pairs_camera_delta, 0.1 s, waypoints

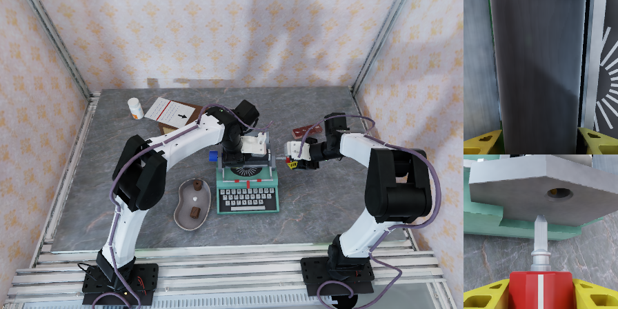R 199 12 937, -64 18 75, -4 -98 20, 34. L 17 3 916, 15 34 93, 4 93 -35, 40. Camera 866, 1 -56 -83

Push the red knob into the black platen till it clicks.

R: position x=-2 y=-12 z=-15 rotation rx=+2.9 ry=-1.0 rz=+0.3 grip=-14 | L: position x=+0 y=+0 z=+0 rotation rx=-0.2 ry=-0.1 rz=+0.3 grip=-13
